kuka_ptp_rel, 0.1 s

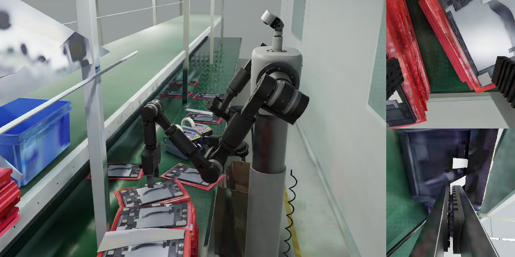R joints -57 99 -17 -80 -28 136 27, 349 -217 92, 78 -59 -18, 14 -11 98, 2. L joints -117 -98 97 -109 4 138 -7, 480 426 207, -3 -1 -100, -1 -100 1, 80. Camera 125 1767 930, 13 -93 -34, -99 -14 0

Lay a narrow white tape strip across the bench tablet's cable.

R: PTP_REL {A1 2.10, A2 -0.04, A3 -0.53, A4 -3.48, A5 1.67, A6 -0.21, A7 -3.01}
R: GRIP(0.0)
